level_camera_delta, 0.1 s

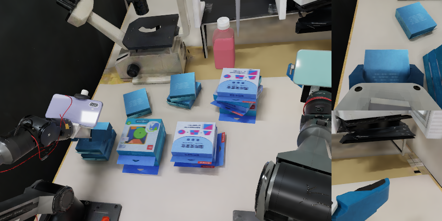R 288 595 588, 39 29 87, 92 -1 -40, 128. L -384 704 570, 11 79 60, 98 0 -18, 83. Camera 761, -16 74 66, 98 21 0

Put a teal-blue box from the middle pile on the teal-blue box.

R500500500500500500500 L500498501501500500467
